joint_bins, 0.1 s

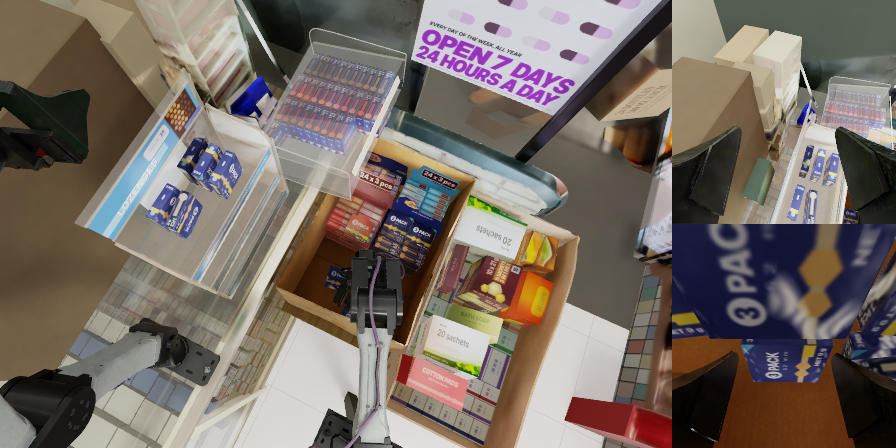R joints 23 167 81 -6 -1 24, 283 -92 25, -4 0 -100, -1 -100 0, 87. L joints 17 71 125 -59 -3 0, 256 315 875, 94 33 -8, 34 -94 0, 87. Camera 159 -87 1228, 27 13 -95, 43 -90 0

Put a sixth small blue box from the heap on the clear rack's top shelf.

128 130 129 129 128 128 255 128 128 128 128 128 128 255
